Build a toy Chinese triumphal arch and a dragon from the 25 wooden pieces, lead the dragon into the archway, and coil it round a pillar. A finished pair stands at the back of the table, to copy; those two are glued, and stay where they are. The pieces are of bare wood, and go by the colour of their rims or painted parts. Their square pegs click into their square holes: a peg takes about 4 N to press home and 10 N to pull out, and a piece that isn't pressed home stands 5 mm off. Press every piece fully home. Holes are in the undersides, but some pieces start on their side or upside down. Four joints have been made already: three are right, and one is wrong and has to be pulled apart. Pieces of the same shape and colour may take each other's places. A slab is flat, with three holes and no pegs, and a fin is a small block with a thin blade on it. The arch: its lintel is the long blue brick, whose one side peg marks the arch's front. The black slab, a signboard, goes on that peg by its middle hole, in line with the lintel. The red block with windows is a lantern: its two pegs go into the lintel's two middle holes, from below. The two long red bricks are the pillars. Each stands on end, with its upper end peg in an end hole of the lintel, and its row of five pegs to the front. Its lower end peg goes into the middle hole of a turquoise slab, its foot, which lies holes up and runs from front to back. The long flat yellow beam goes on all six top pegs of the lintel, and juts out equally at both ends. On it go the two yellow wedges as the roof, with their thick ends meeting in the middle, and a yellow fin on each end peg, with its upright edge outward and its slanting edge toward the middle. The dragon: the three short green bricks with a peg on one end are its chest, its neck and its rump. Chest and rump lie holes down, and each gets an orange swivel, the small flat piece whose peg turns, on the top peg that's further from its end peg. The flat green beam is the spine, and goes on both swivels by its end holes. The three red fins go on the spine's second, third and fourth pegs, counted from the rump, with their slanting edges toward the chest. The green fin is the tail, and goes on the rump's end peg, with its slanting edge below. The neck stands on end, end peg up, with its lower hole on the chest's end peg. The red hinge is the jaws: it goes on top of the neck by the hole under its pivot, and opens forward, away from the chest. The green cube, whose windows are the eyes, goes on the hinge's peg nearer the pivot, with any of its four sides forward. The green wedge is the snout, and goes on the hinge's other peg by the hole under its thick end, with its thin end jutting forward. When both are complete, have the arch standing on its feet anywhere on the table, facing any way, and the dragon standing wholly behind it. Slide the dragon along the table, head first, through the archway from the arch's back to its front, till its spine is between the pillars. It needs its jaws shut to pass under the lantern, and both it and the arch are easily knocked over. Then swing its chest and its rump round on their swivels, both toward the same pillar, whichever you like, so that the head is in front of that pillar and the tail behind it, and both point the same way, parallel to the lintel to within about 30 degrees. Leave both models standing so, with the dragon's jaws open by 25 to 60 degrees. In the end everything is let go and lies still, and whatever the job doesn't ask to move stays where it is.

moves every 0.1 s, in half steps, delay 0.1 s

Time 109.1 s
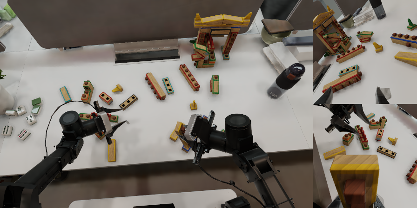C563 R520661309422547541545495589032 L466681334589514543532548418044

R608546505415578507490 L498504504
R606550503417580509490 L498504502
R604552503421582511490 L498504502
R604552501423584512490 L498504504
R604550501427586512490 L498502504
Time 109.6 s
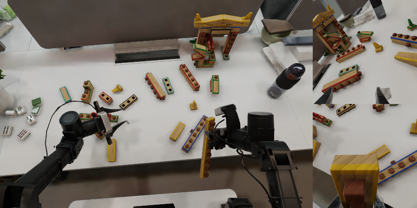C563 R546671312449573546586540532032 L466681334589514544533547418044

R602550501429586512490 L498502504
R602554501431588512490 L498502504
R604560501431590512490 L498502504
R604572499433592512490 L498502504
R602582499435594513490 L500502502
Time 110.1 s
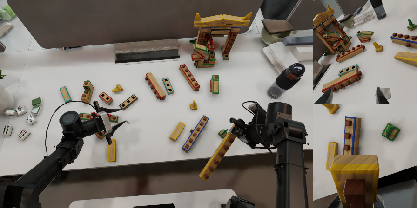C563 R571684314470591529575542448032 L466681334589514544533547418044

R597598498439588509490 L500502502
R590608500443582507490
R578616501451572506490
R570620498457566504490
R547600496472544504490
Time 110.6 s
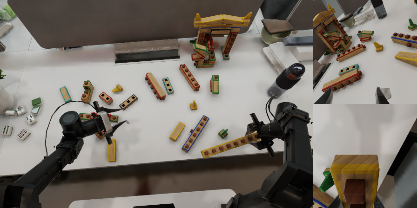C563 R595712316475597502518507402031 L466681334589514544533546418044

R524576496482528502490
R506538495490514501490
R501514494494506501490
R497502492
R495500490496502504490
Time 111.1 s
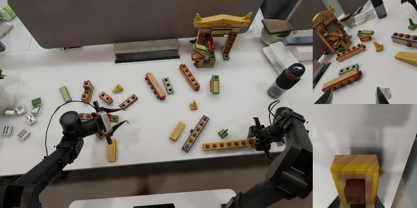C563 R599722317476597500507502400031 L466681334589514544533546418044

R495502490496502504490
R495502490496502504490
R495500492496502504490
R495500492494500503490
R493500491494500503490
R493500489494502503490
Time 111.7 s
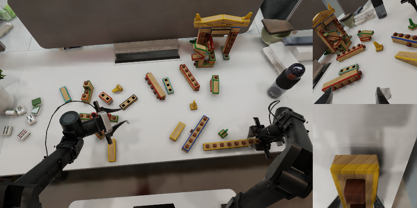C563 R599722317476597500507502400031 L466681334589514544533546418044

R495500488494502503490
R495500488494502503490
R493500487494502503490
R489510483492502505490
R488520477489502507490
R490520479489502507490
R493514487494502505490
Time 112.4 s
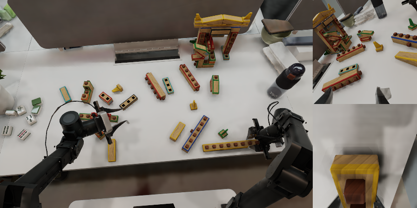C563 R598724316475597498506500400031 L466681334589514544533546418044

R495508490
R493506489
R493506489494502503490
R493506489494502503490
R493504487494502503490
R495504488494502503490
R495506488494502503490
R493506487494502503490
R493504487494502503490
R495506488494502503490
R495506488494502503490
R493504487494502503490
R493504487494502503490
R495506488494502503490
R495506488494502503490
R493504487494502503519
R493504487494502503519
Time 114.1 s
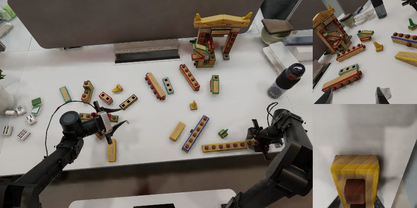C563 R598725315475597498506499400036 L466681334589514544533546418044

R495504490494502503514
R495504490496502504500
R495502490
R495502490
R495500490
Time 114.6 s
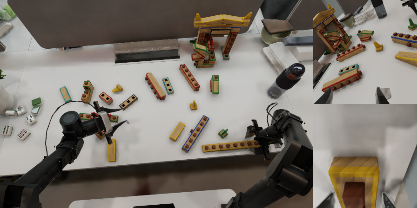C563 R598726315474597498506499400050 L466681334589514544533546418044

R493472493496498500500
R490442499496494500500
R441426507497478494500
R389430509495464492500
R355450510493454489500
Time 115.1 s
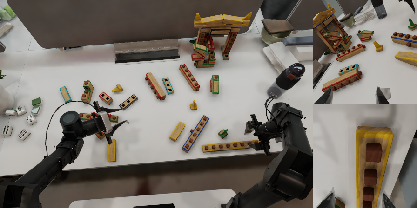C563 R592716319478598497517501401050 L466681334589514544533546418044

R356464512495456488500
R358476514497456486500
R358478516501456484500
R360482516503456484500
R362488518503456486500
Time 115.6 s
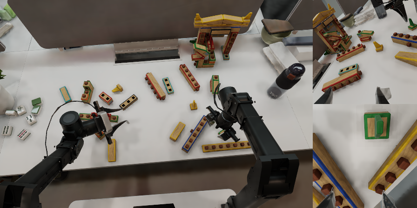C563 R551707326491599495559501419050 L466681334589514544533546418044

R366498519505456486500
R366506519507456487500
R399528514507466489500
R431546510505476490500
R475534508501490492500
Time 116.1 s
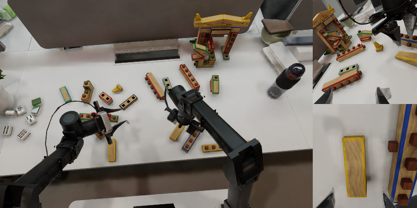C563 R521711330499600500582501443050 L466681334589514544533546418044

R498514504501498494500
R508500499
R510500499
R510500497
R508500497
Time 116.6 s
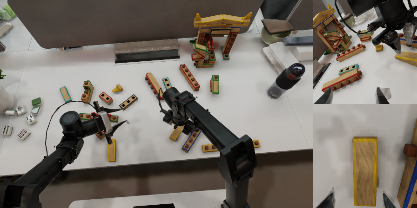C563 R519713331499600500583501444050 L466681334589514544533546418044

R508500497
R510500497
R510500497
R510500497
R508500497
R508500497
R508500497
R508500497
R510524495
R512548495
R510558499
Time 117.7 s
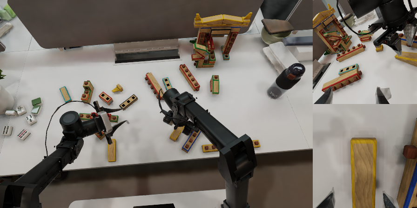C563 R520715331500600500583500444050 L466681334589514544533546418044

R506558502
R504538500
R504516500
R504502500
R504502498
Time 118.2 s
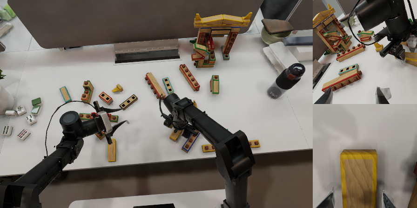C563 R521724331500600501583500444050 L466681334589514544533546418044

R506502497
R506502497
R506504497
R506504497
R506502497
R506502497
R506504497
R506504497
R506502497
R508502497498500498470
R506504497498500498470
R506504497498500498482
R506502497498500498490
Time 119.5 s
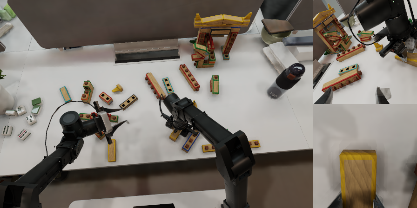C563 R521724331500600501583501444031 L466681334589514544533546418044

R504502496498500498490
R504502496498500498490
R514474499498502498490
R524446502498506498490
R568420508498520498490
R608410507498532498490
R641430500496544498490
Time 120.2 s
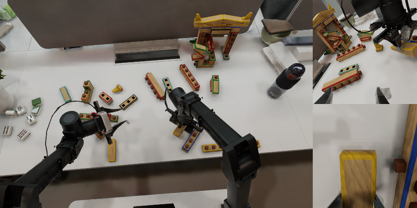C563 R528713334500600502578501438031 L466681334589514544533546418044

R649450491494548498490
R651470475494550498490
R650480462494552499490
R645488446496554500490
R640494438496556500490
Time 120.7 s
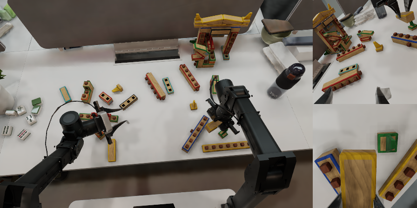C563 R564703331501600501547500412031 L466681334589514544533546418044

R626520428498554500490
R615546423498554502490
R575562444498538502490
R541564471500522500490
R513538491502508500490
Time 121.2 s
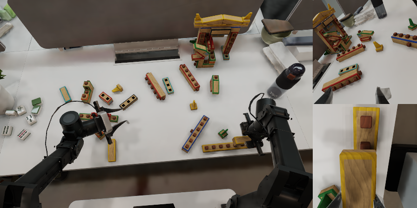C563 R590711316501600498509498400031 L466681334589514544533546418044

R504514496
hold
R498500496
R498500496
R499500494
R499500494
R498500496
R498500496
R498500496
R499500494
R499500494
R498500496
R499502494
R499504494
R499506494
R500508496
